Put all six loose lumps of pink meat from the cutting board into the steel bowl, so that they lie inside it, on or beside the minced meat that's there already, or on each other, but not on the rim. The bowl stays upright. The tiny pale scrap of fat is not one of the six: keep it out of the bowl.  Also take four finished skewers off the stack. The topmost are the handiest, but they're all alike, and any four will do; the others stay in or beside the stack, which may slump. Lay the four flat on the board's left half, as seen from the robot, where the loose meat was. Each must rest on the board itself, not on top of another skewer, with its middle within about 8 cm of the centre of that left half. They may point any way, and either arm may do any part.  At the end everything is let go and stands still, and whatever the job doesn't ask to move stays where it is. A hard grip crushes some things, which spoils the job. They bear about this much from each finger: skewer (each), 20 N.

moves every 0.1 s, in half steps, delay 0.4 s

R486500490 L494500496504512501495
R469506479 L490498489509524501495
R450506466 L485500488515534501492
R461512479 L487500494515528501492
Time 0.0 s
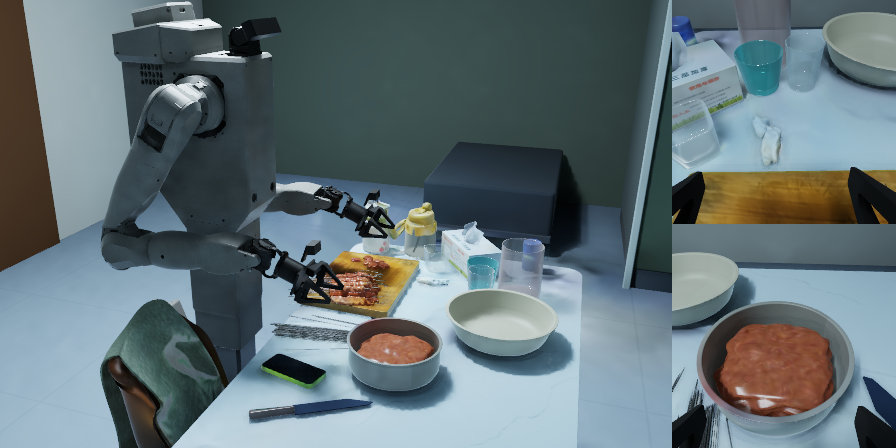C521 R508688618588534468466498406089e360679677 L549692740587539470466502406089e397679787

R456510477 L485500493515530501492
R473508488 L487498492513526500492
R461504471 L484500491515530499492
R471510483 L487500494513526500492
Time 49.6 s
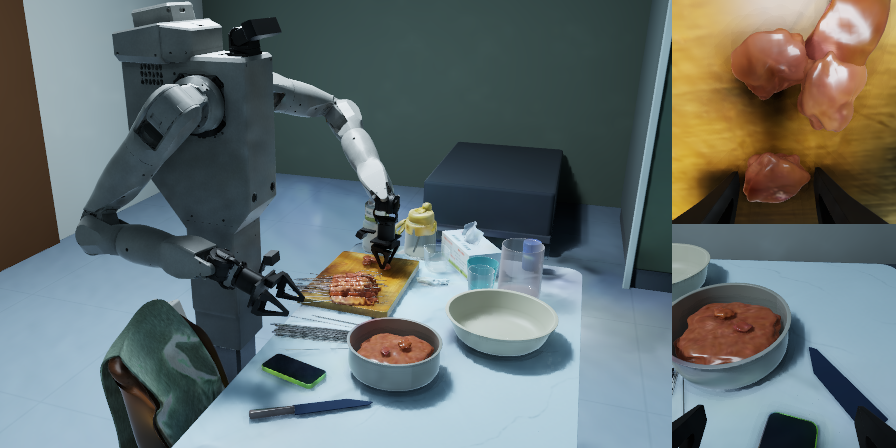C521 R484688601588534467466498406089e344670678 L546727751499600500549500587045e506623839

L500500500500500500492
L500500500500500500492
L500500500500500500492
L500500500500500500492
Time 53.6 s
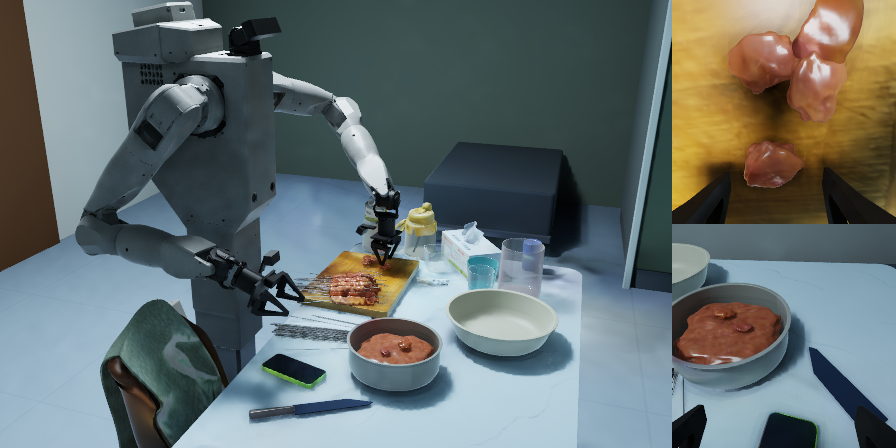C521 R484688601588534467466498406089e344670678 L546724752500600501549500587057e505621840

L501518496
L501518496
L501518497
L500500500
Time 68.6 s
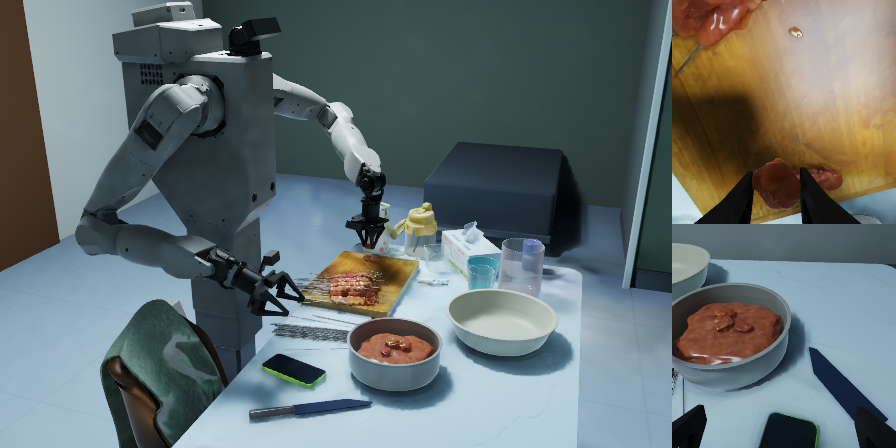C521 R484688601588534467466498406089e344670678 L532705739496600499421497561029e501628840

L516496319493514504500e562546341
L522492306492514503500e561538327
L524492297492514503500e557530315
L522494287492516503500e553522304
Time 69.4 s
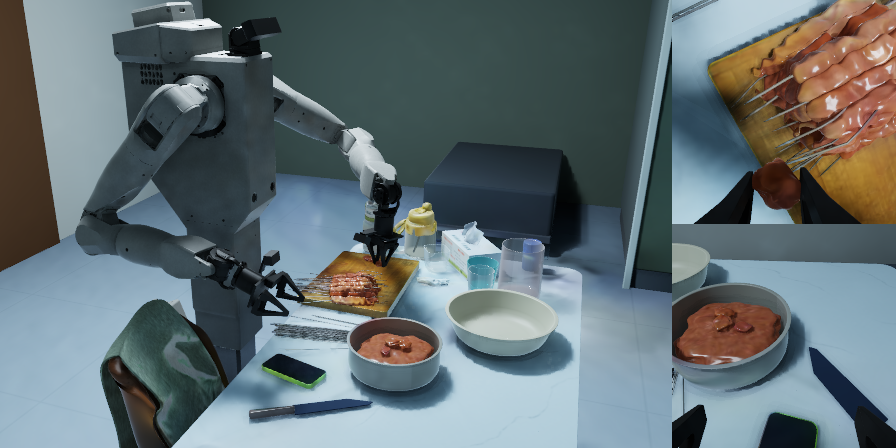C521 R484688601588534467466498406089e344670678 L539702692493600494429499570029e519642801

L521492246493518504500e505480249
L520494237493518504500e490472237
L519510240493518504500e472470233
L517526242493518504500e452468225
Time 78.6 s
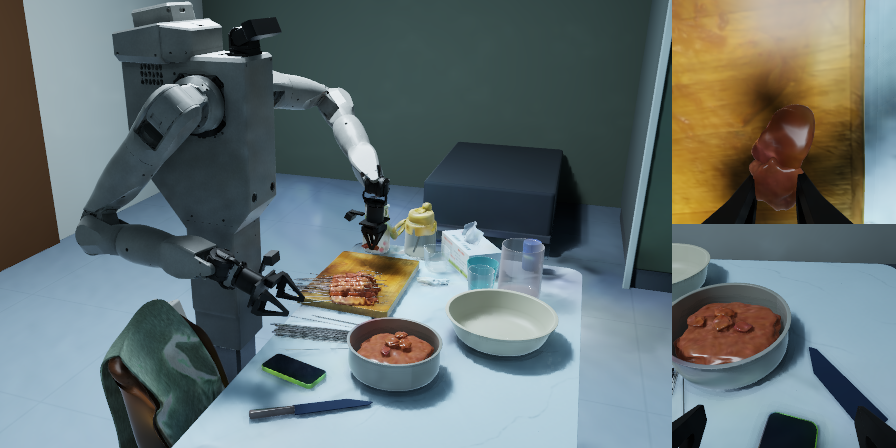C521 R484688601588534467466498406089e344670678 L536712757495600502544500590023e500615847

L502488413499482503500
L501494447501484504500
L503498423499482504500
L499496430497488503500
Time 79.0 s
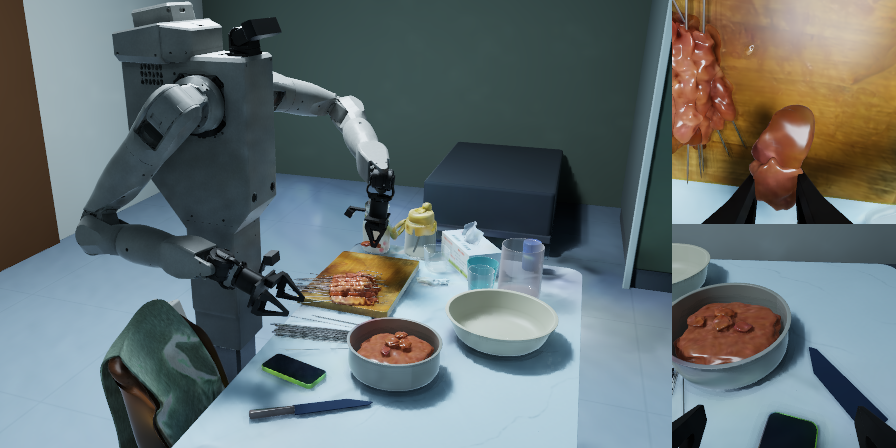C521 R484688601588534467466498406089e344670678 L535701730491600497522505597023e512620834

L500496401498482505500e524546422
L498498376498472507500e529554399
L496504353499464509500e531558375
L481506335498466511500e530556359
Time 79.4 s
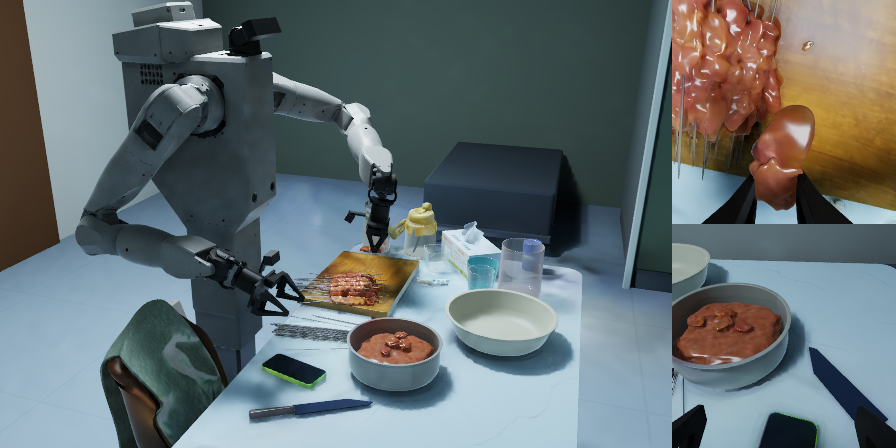C521 R484688601588534467466498406089e344670678 L535701718488599497510505599023e517625824

L483502328498466511500e525552352
L490498322498462511500e520546343
L491498315499460511500e514540337
L489498307499458511500e506536327
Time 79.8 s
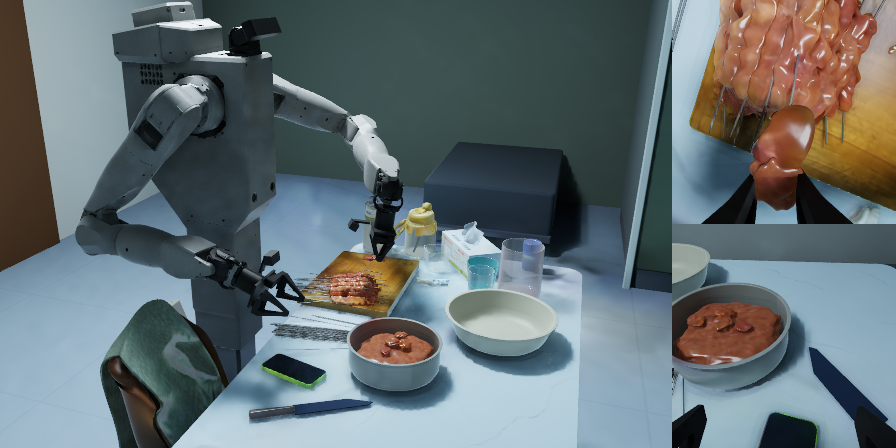C521 R484688601588534467466498406089e344670678 L536700698486599493492506600023e522633808

L486498300498456511500e497532319
L486496291498454513500e488528312
L485496285498452513500e479522304
L485498279498452513500e469518297
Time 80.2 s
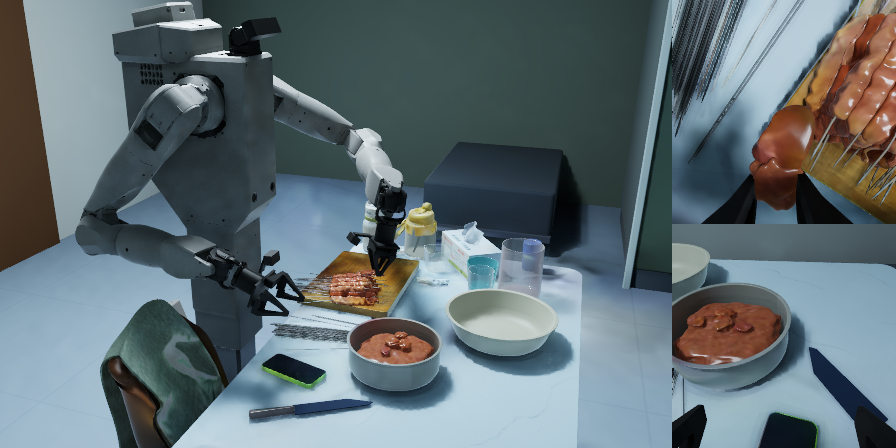C521 R484688601588534467466498406089e344670678 L535701674482598490472505596023e525640786

L485498272498450513500e455512289
L484512275498452511500e442508287
L483526278498454511500e429504286
L481552308499466509500e424504304
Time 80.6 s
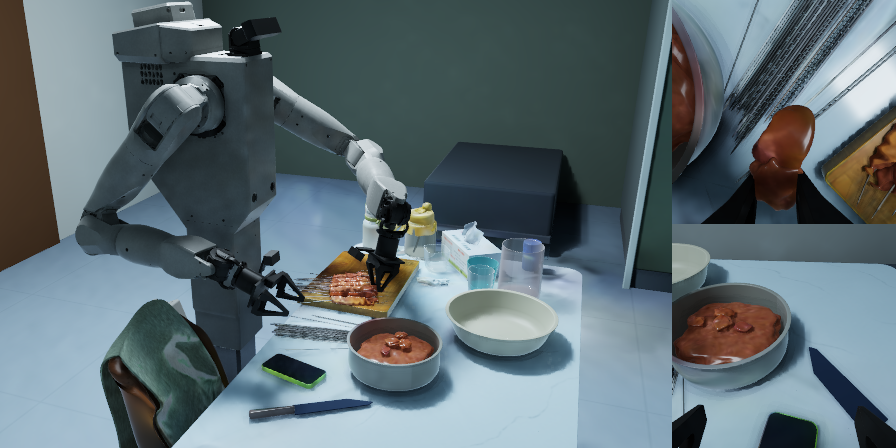C521 R484688601588534467466498406089e344670678 L534702650479597486453503588024e524644764

L480574336499474509500e420504322
L481574376500482506500e430502359
L478570412499488504500e441502396
L482546447501494504514e461502435
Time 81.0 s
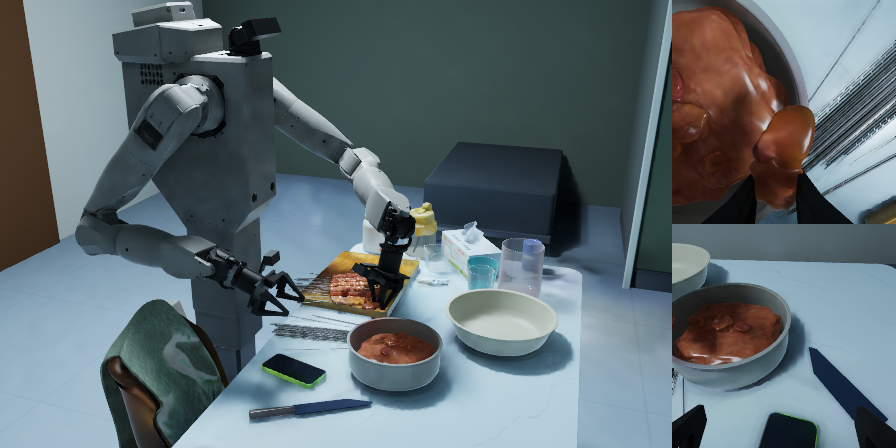C521 R484688601588534467466498406089e344670678 L535704627479596481438502579024e520645743

L485516482501500502514
L496498499500502500509
L512498504
L512500504
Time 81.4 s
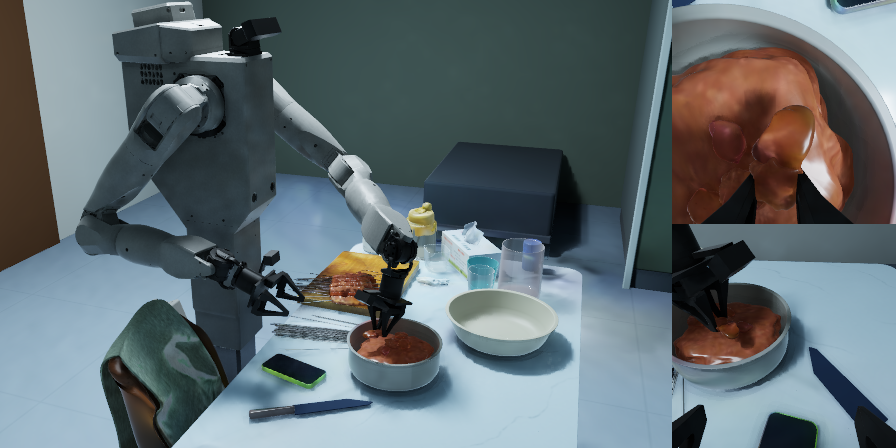C521 R484688601588534467466498406089e344670678 L534714609479595478431501572026e512646724

L510500503
L507500502
L504500501
hold
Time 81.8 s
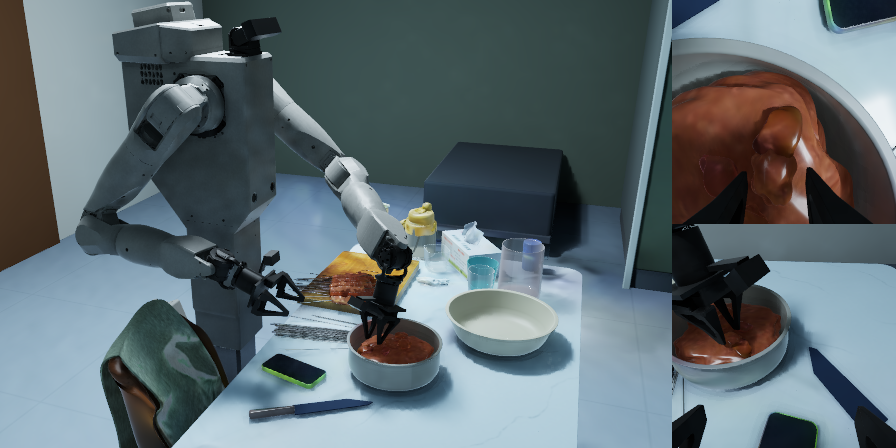C521 R484688601588534467466498406089e344670678 L531715608477595479431500573036e509646721

hold
hold
L499484509
L498468520
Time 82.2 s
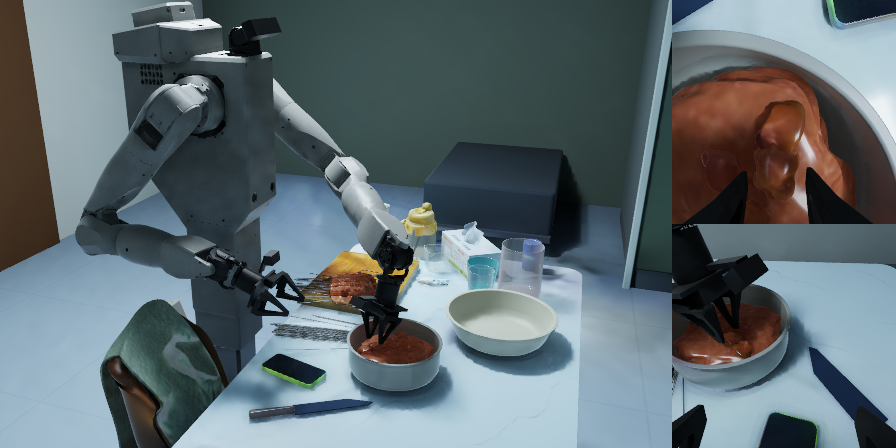C521 R484688601588534467466498406089e344670678 L532715608478595479431500573036e510646722

L503442558502498499518
L507426588502498499518
L509444613503498497510e551502624
L512472595e534504600
L507486614505498496500e528506613
L499496633505500496500
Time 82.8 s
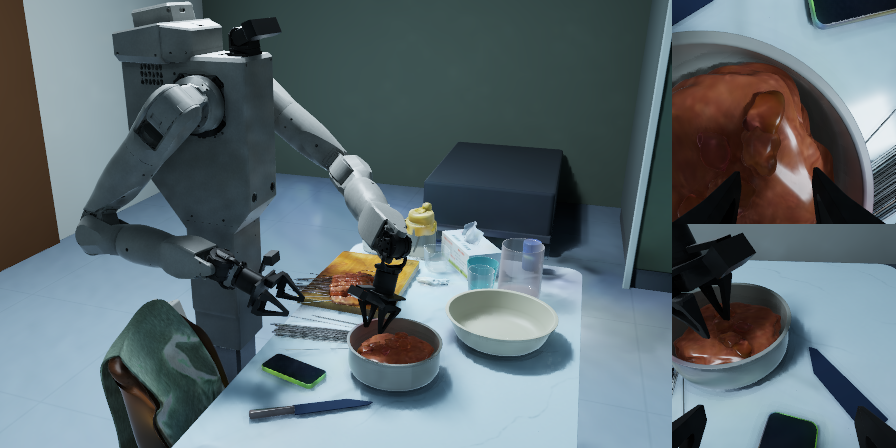C521 R484688601588534467466498406089e344670678 L531707613478595479432500573049e514646729

L493502652505500496500e516506647
L499508670509498495500e511502661
L500508684509498495500e503496670
L498506691509498495500e497488676
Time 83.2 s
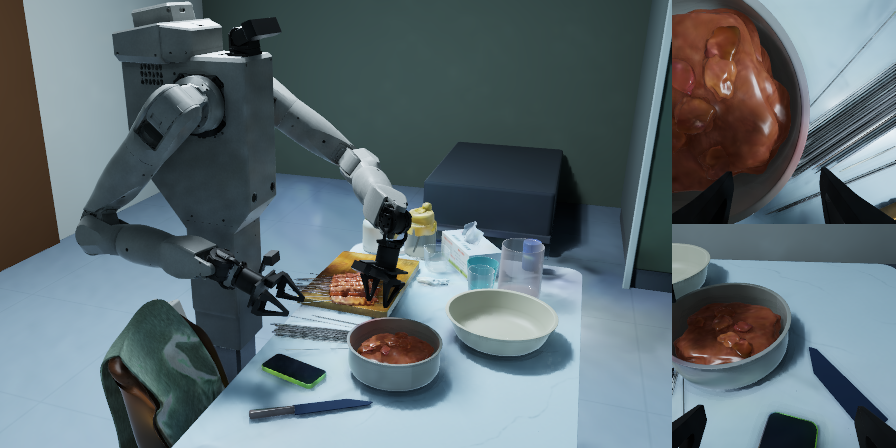C521 R484688601588534467466498406089e344670678 L533700631481596480431501572054e521646749

L495504696509498495500e488482682
L495504707511498494500e478474689
L494504716510498492500e469466694
L494504724510498492500e459456700
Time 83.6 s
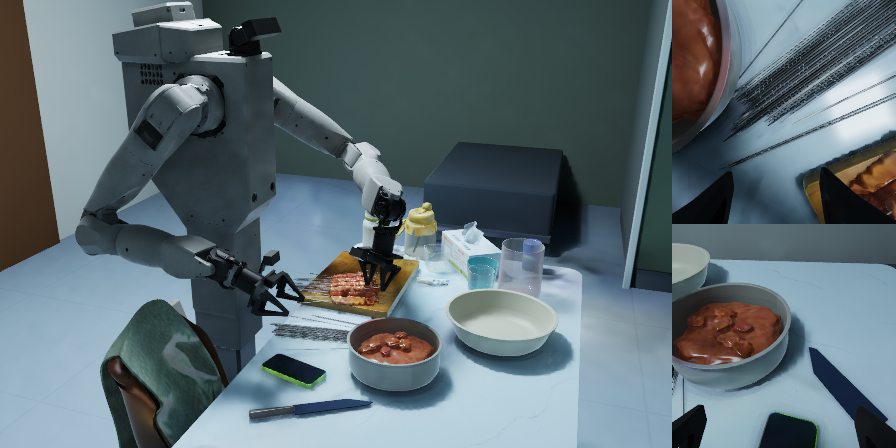C521 R484688601588534467466498406089e344670678 L533700655484597482431501572054e523646771

L493502733510498492500e445448705
L491502740510498492500e434438709
L493500737510498492500e426430703
L492500699508498493500e433438669
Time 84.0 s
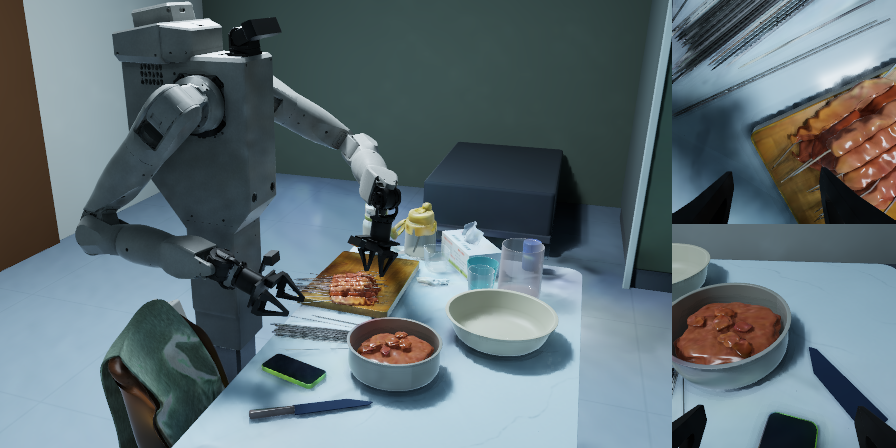C521 R484688601588534467466498406089e344670678 L533700679487598486430501572054e521643793

L490502700508498493500e427432664
L491502659507498496500e439442629
L490504662509498495500e433438625
L492504623507498496500e447450592
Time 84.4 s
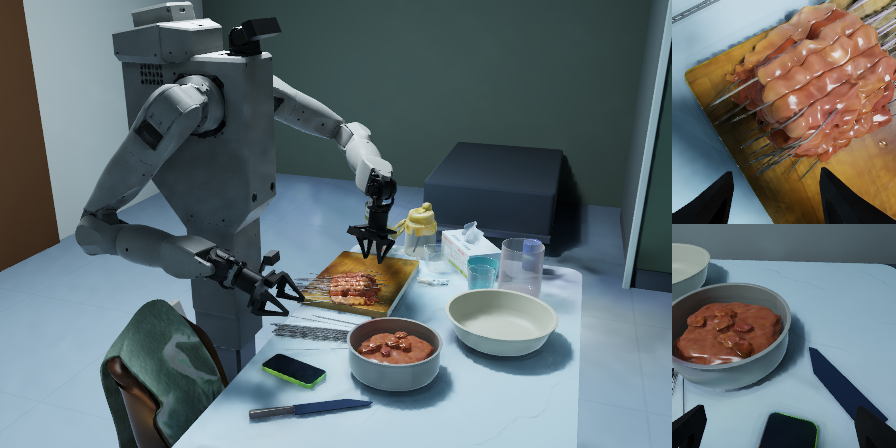C521 R484688601588534467466498406089e344670678 L533700703490599489430500571054e515638814

L493518627507498496500e442448590
L494530631507498496500
L494546629507498496500
L493556623507498496500
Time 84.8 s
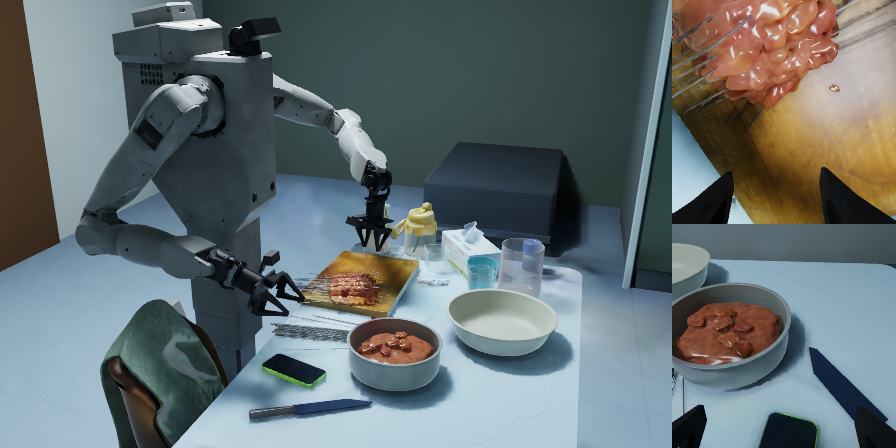C521 R484688601588534467466498406089e344670678 L533700727493599493429500571054e506630833

L490562605508498497500
L489564591508498497500
L493548560
L492532539
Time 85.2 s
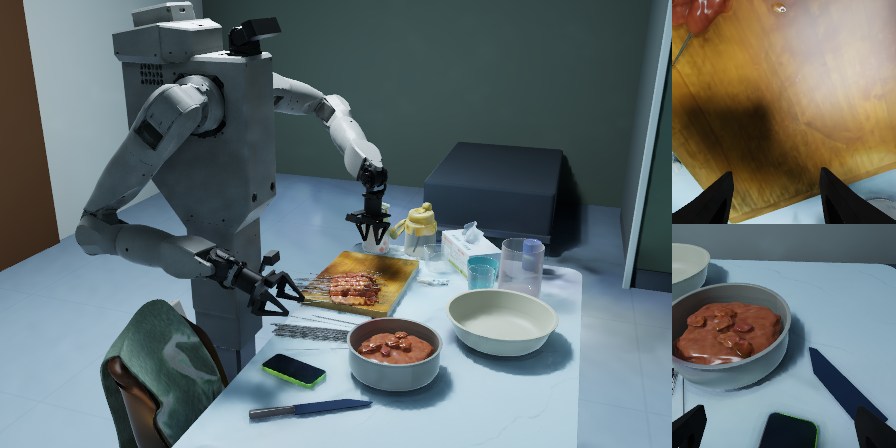C521 R484688601588534467466498406089e344670678 L534706751498600496429502570054e496620848

L495514516
L498506505
hold
hold
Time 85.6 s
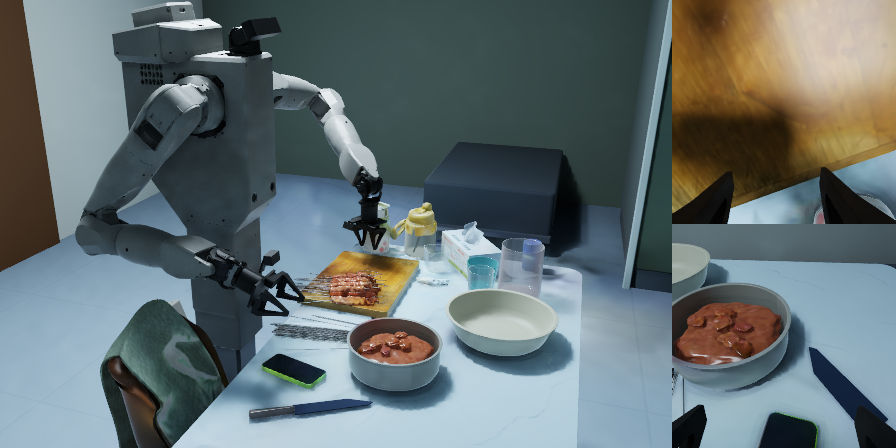C521 R484688601588534467466498406089e344670678 L532717766500600499429500570054e490615854

hold
L490496484501508497495
L478490467503516497495
L453480430502536495492
L433472392500550494492
L424466370497558492492
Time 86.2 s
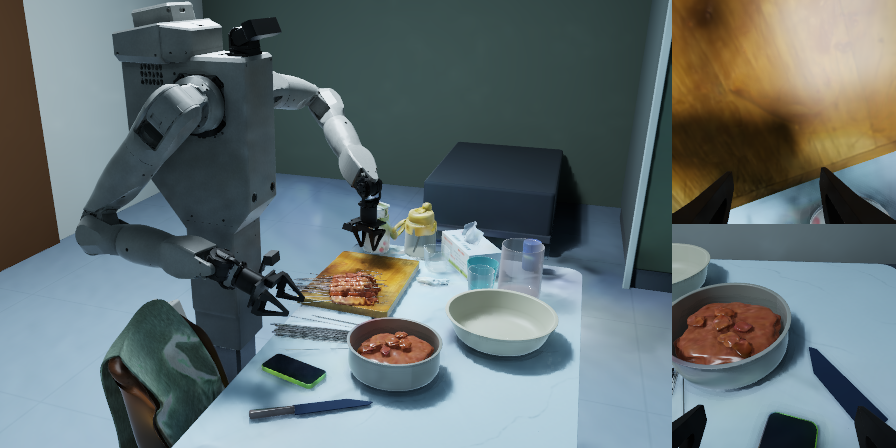C521 R484688601588534467466498406089e344670678 L532718767500600500429501570053e489616855

L422464366497560492492
L425462369499560492492
L425462367499560492492e538580419
L424460365499560492492e538582407
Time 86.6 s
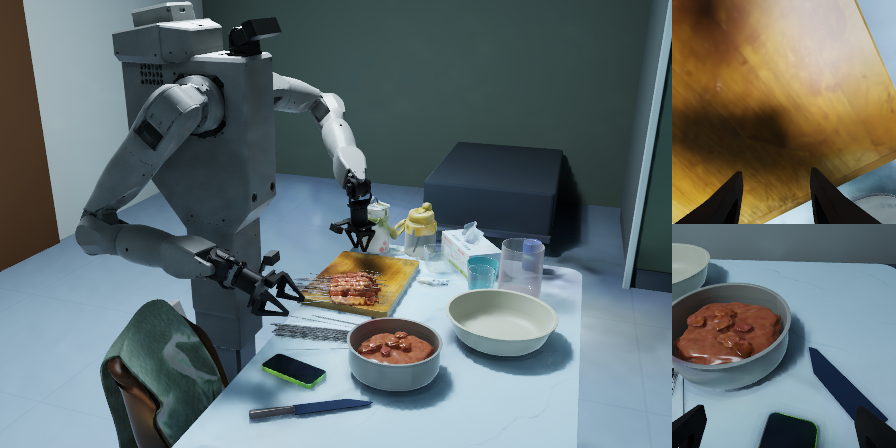C521 R484688601588534467466498406089e344670678 L523714755506600502449501586041e492620850

L416464366499562492492
L421484379502558493492e541568393
L434496383499554492492e538560390
L468520418498534494493e523540425
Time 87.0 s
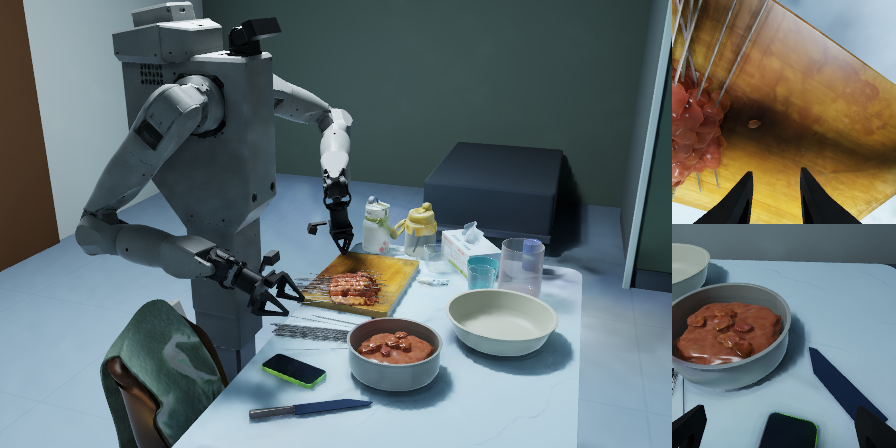C521 R484688601588534467466498406089e344670678 L510708732512599500488501599027e500632838

L494540458499514496500e508524461
L508542491
L508532506
L500516500
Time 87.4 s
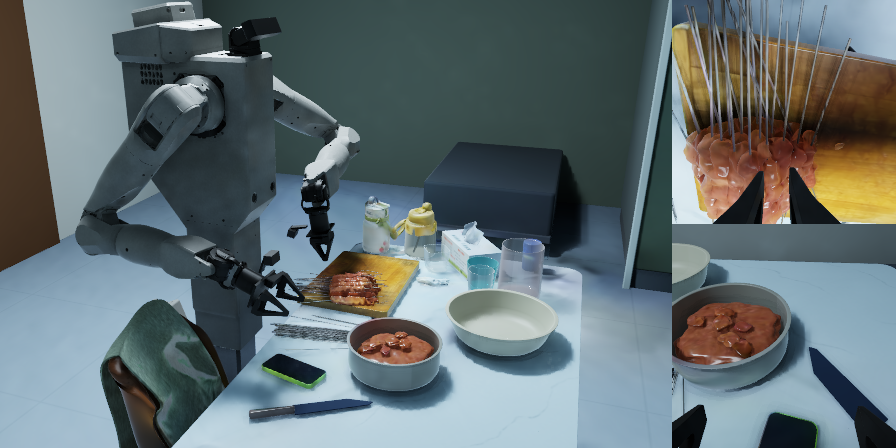C521 R484688601588534467466498406089e344670678 L497706712516599496523500597014e506644822

L497506499
hold
hold
hold
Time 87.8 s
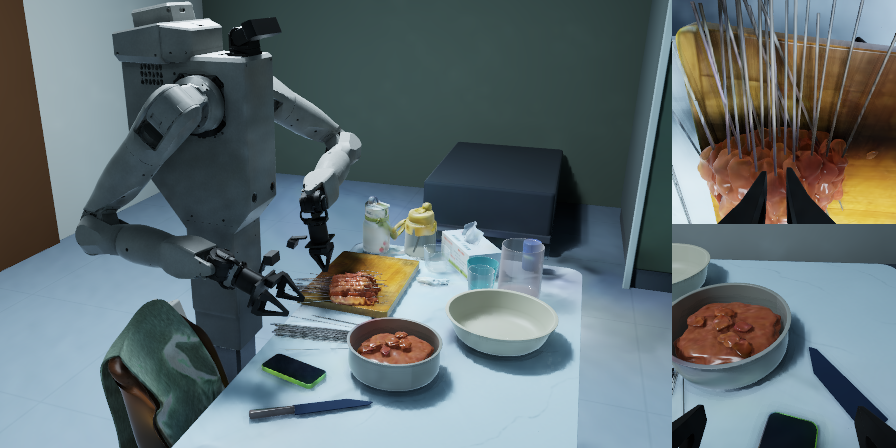C521 R484688601588534467466498406089e344670678 L498713708517598496526500597012e507647817

L499514498
L501526497
L501532497
L500530494
L500520494
L499510496
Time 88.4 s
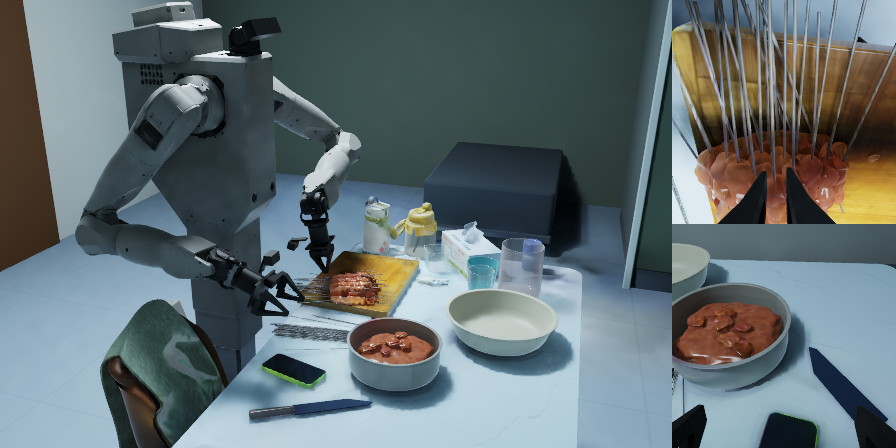C521 R484688601588534467466498406089e344670678 L498715709517598496526500597012e506647817

L499502498500500500493
L499500498500500500493
Le492506501
hold
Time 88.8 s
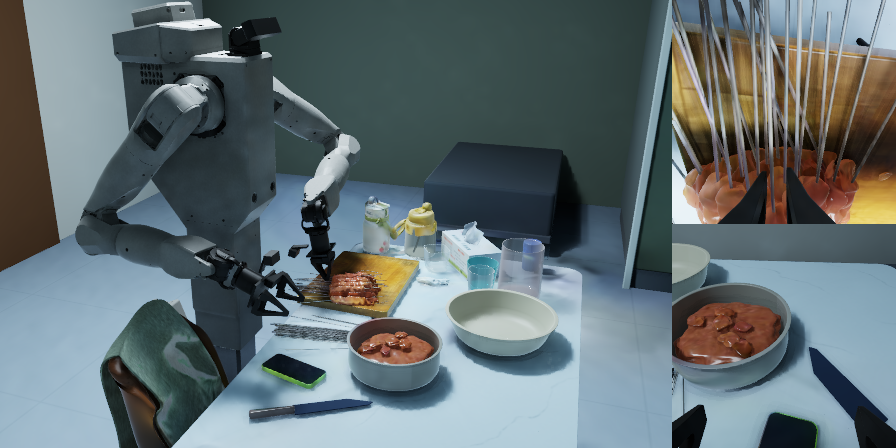C521 R484688601588534467466498406089e344670678 L499720708517598496525500597012e505649816

hold
hold
L500484500
L500470500
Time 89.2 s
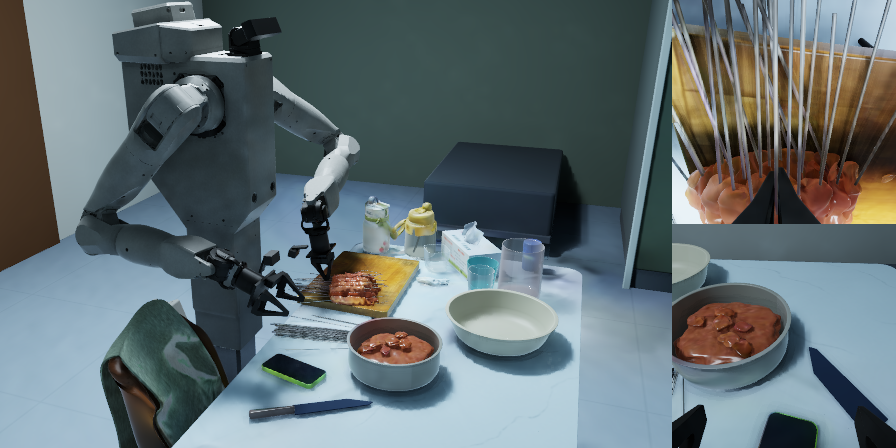C521 R484688601588534467466498406089e344670678 L499720708517598495526500597002e505649816

L500446500
L505428496
L507438496
L504460501
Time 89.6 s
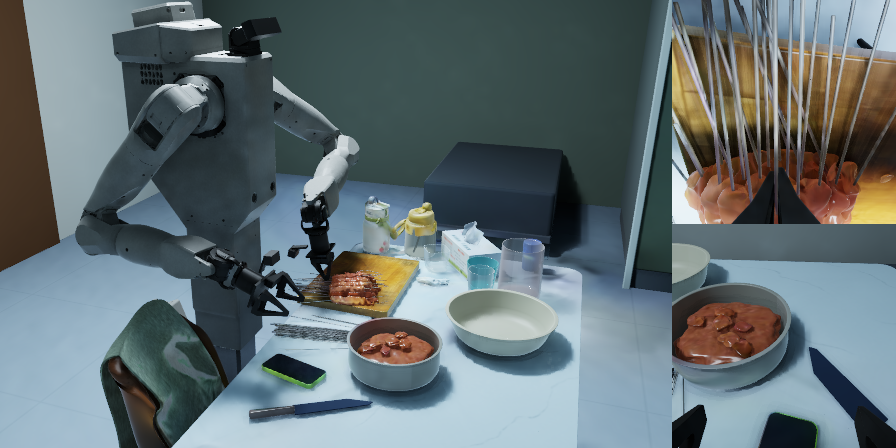C521 R484688601588534467466498406089e344670678 L498719708517599496526499597002e505649816

L501482502
L503494503e508490504
L501498504e506490504
L504496501
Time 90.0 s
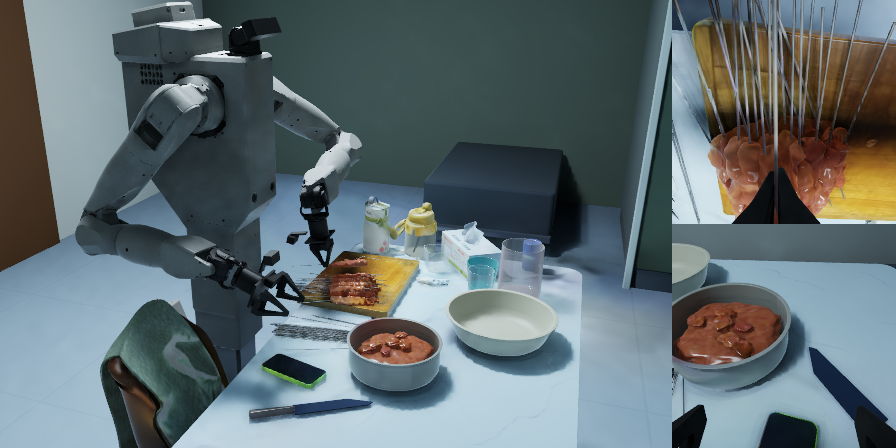C521 R484688601588534467466498406089e344670678 L498708707517598495526500596002e507647816

L506494498
L504496499
hold
hold
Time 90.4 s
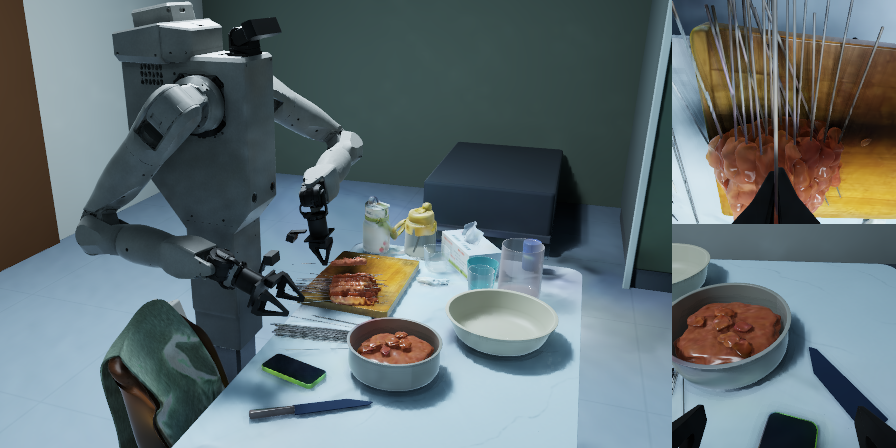C521 R484688601588534467466498406089e344670678 L497707708516599497527499596002e508646816

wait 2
L509500520501502502500
L517500538501502504500
L544502586504504507500
L566502617505506509500
L573502632505506509500e466408615
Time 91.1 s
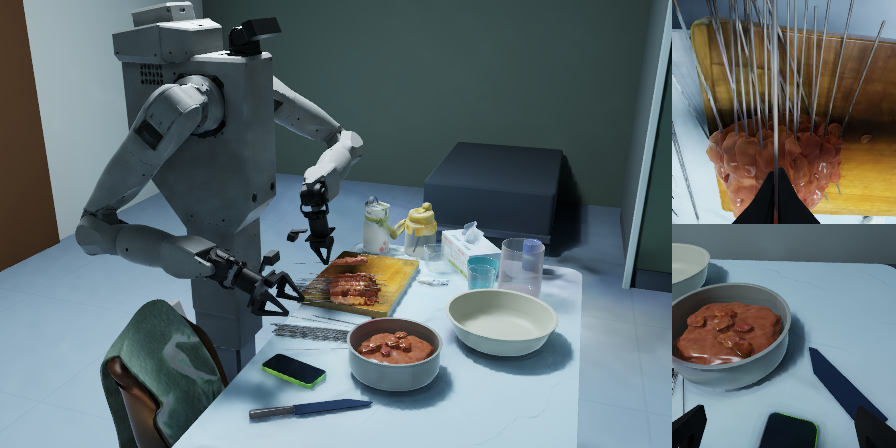C521 R484688601588534467466498406089e344670678 L498707708516599496526500596002e508645818

L560500613504502507500e467422594
L559502615504504507500e461424590
L546502590506502504500
L550502597506502506500
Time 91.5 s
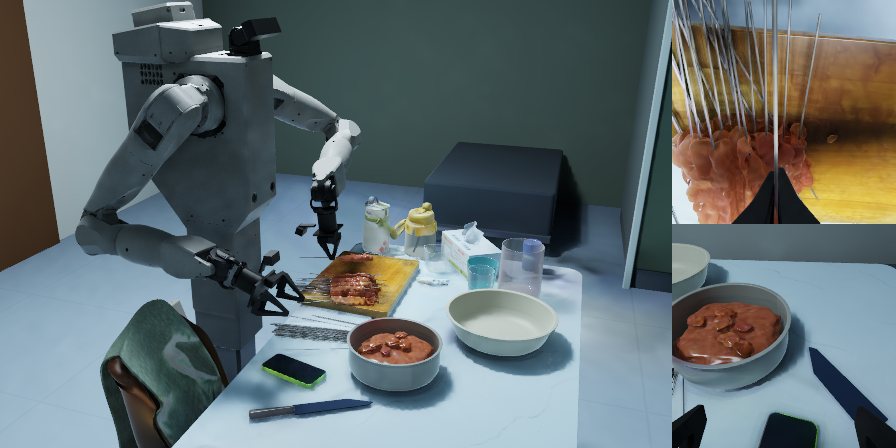C521 R484688601588534467466498406089e344670678 L504707720511599496530501595002e505636829

L536502568504502505500
L549500587504502505500
L537500565
L549508587506502504500
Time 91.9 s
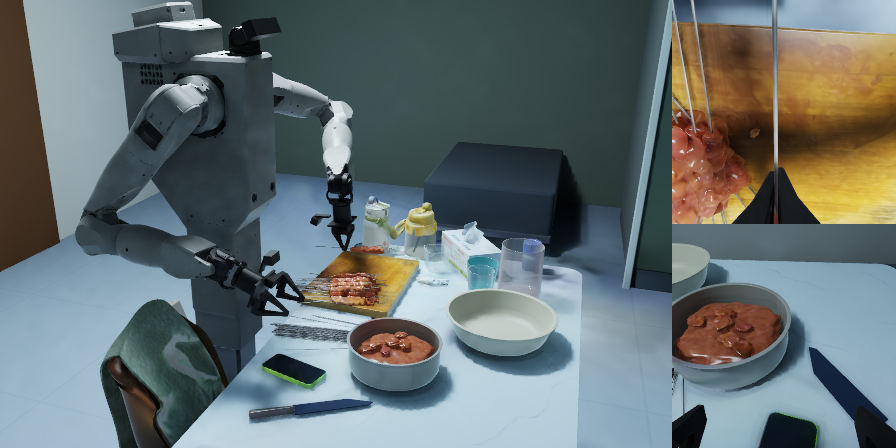C521 R484688601588534467466498406089e344670678 L512707739506600497533501594002e499624844

L558516609506506506500
L556546601504504505500
L547570588507498502500
L522580545
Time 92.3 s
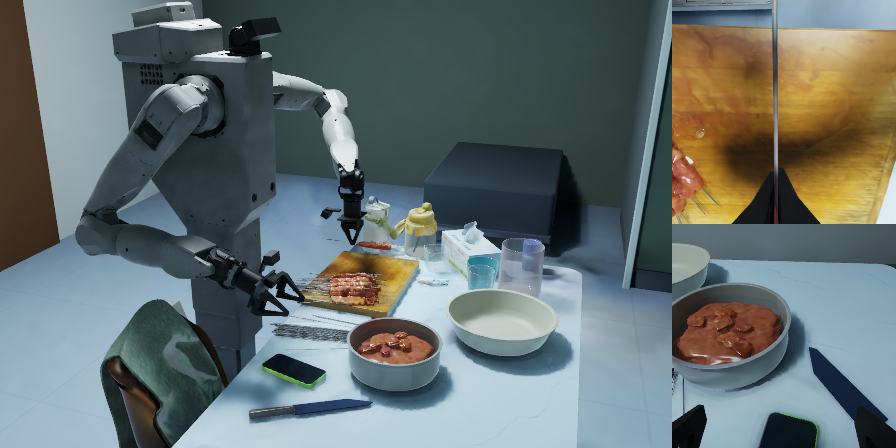C521 R484688601588534467466498406089e344670678 L519708752501600498536501593002e494615852

L497580516
L493554498
L497532497
L501514497500502500510
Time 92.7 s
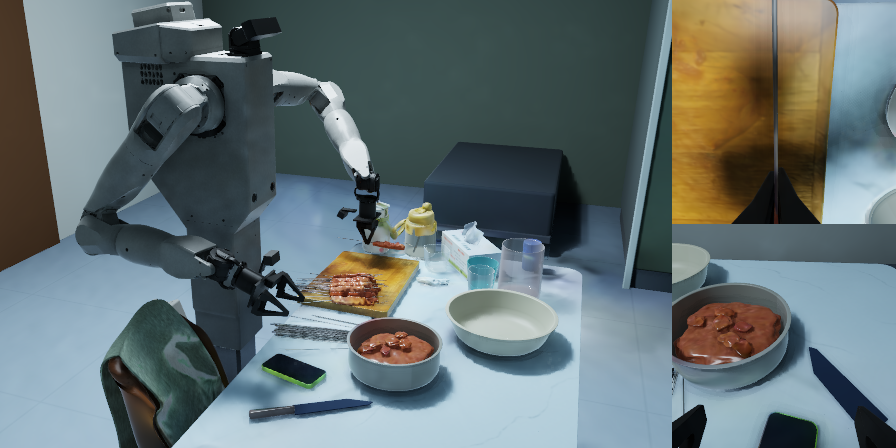C521 R484688601588534467466498406089e344670678 L531716770500600501536499593002e490610856

L504506499499502498510
L503504501500500500507
hold
hold
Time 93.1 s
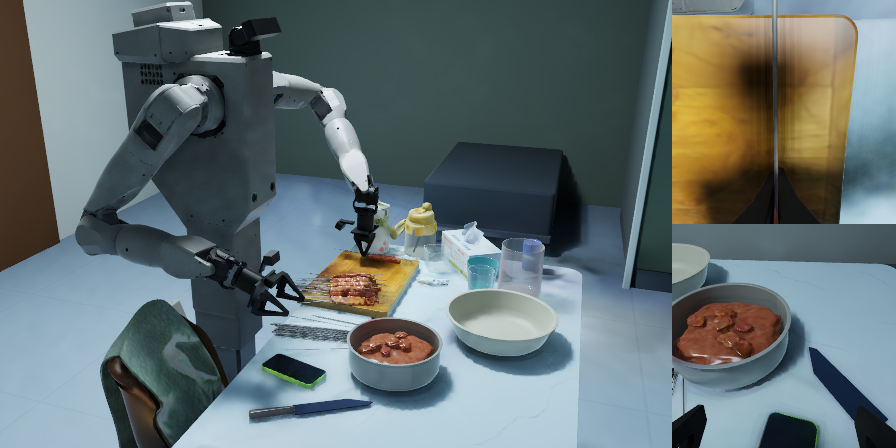C521 R484688601588534467466498406089e344670678 L528726771496600501538500593004e491614854

hold
hold
hold
hold
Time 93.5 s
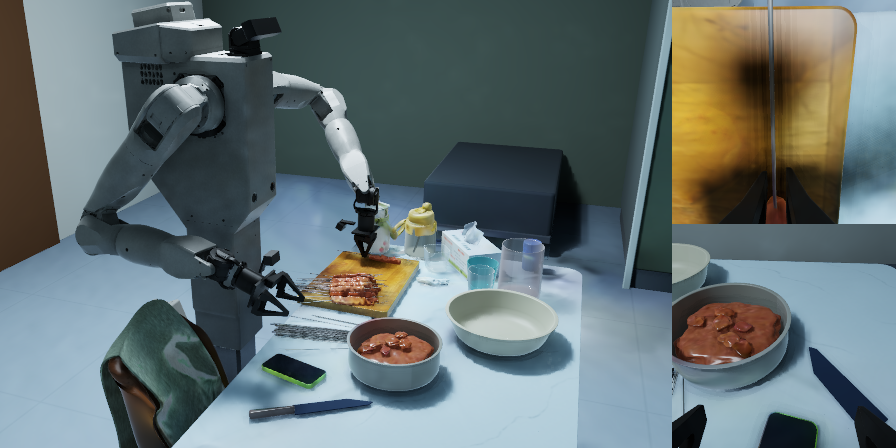C521 R484688601588534467466498406089e344670678 L529726771497600501538501593012e491614854

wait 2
L499480498
L499458496
L491416480499500498500
L488384470501498496500
L466410425497496492500
L447452389497496491500
L423488362494496494500
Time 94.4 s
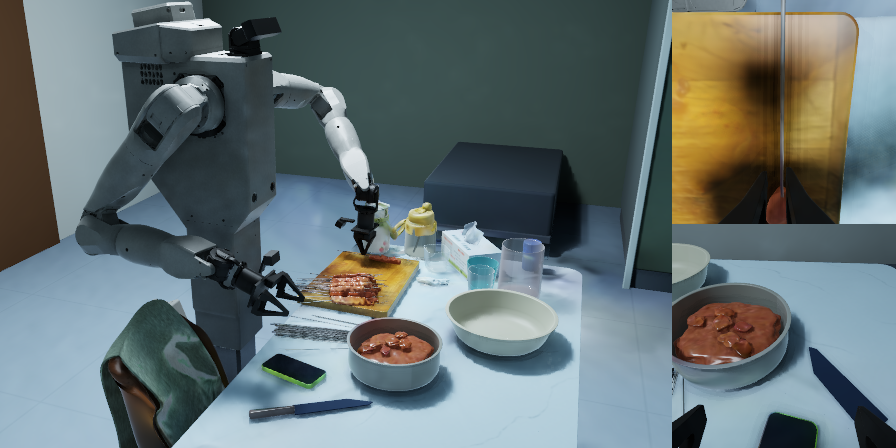C521 R484688601588534467466498406089e344670678 L528722769496600501537501593012e491613854

L415498358492498496500
L445500409
L453500419497500499500e517566452
L469500447e507552464
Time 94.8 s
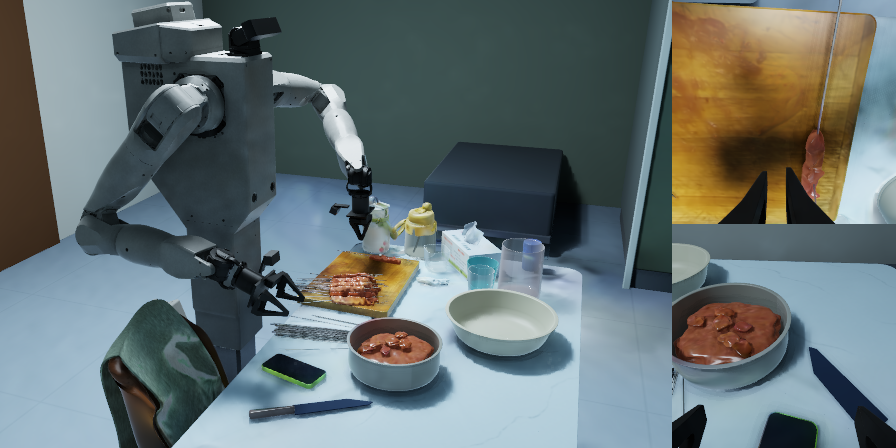C521 R484688601588534467466498406089e344670678 L523706756503600502532497595012e493613853

L445504413497496497500
L424504382494496496500
L416496353494496494500e529608376
L417508351494496494500e523608365
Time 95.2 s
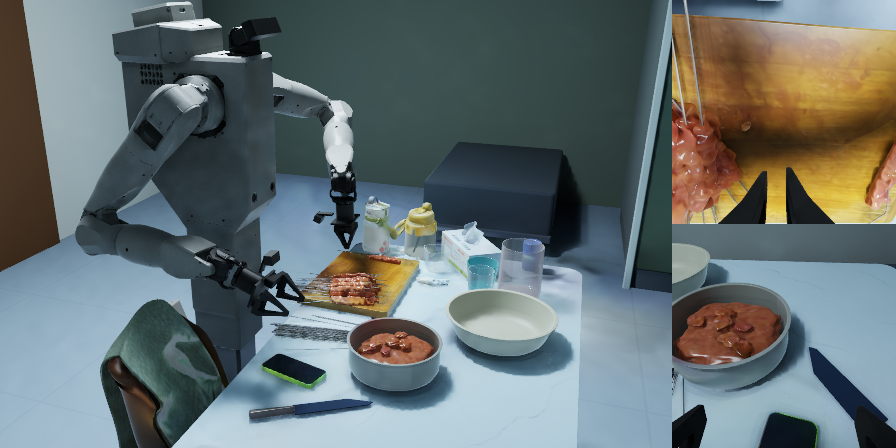C521 R484688601588534467466498406089e344670678 L514706738506600500531499595012e500624843

L421522356496494493500e517604359
L442544393496496495500e507580392
L465562428e500556426
L483556462e499530460
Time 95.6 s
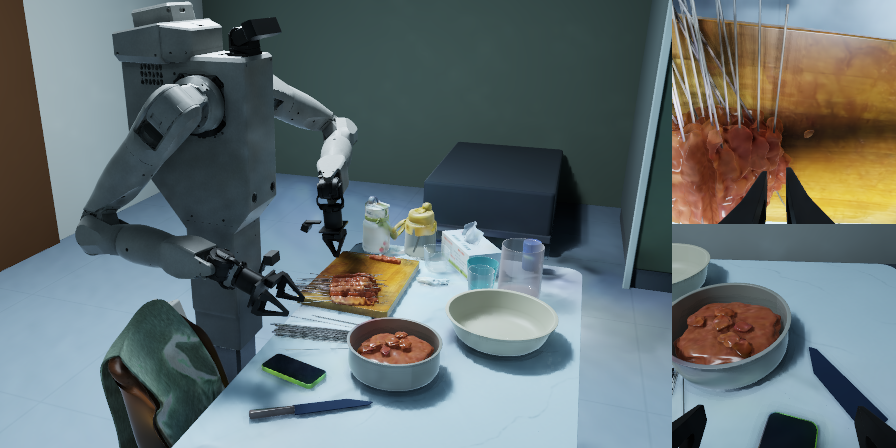C521 R484688601588534467466498406089e344670678 L505706720510600498527499596012e504639829

L497538491
L508514506
L507504502
hold
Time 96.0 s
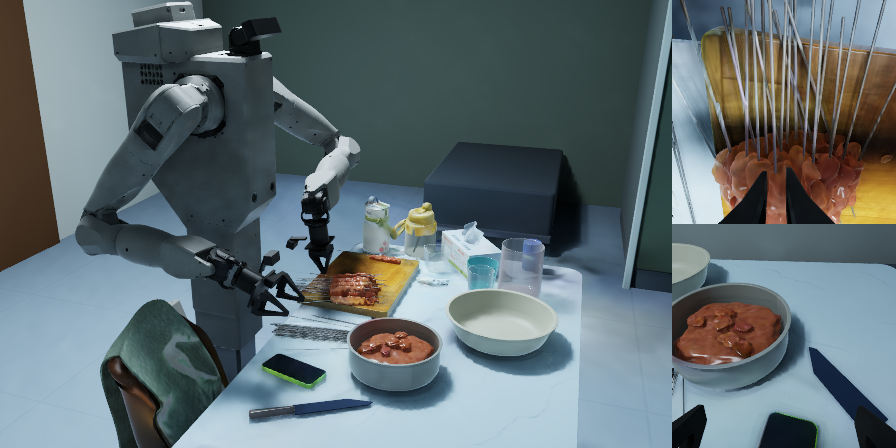C521 R484688601588534467466498406089e344670678 L496714704512599496526501597012e505651814

hold
L505508502
L510516503
L512520504
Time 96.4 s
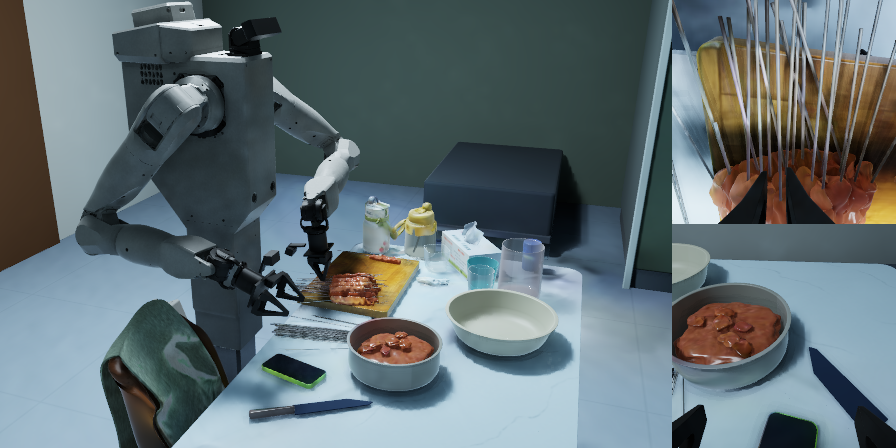C521 R484688601588534467466498406089e344670678 L496718704512599497525500597012e505652812

L508520504502498499500
L503514501
L498510501
L498506501500500500494
L498504501500500500494
